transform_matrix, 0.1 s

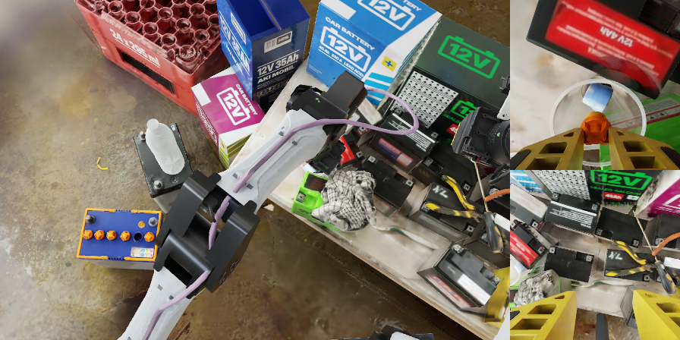R 301 -351 324, 37 -17 -91, -42 -91 0, 38. L 384 -142 113, 15 -14 -98, -68 -74 0, 17. Camera 69 0 892, 35 -2 -94, -6 -100 0
right matrix: 0.828 -0.424 0.367 0.301 -0.389 -0.906 -0.167 -0.351 0.404 -0.004 -0.915 0.324; gripper: 0.038
left matrix: 0.720 -0.677 0.152 0.384 -0.662 -0.736 -0.143 -0.142 0.209 0.003 -0.978 0.113; gripper: 0.017

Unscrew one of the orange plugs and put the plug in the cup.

right matrix: 0.828 -0.423 0.368 0.301 -0.389 -0.906 -0.168 -0.351 0.405 -0.004 -0.914 0.324; gripper: 0.037
left matrix: 0.722 -0.673 0.160 0.384 -0.657 -0.740 -0.146 -0.142 0.216 0.001 -0.976 0.100; gripper: 0.009
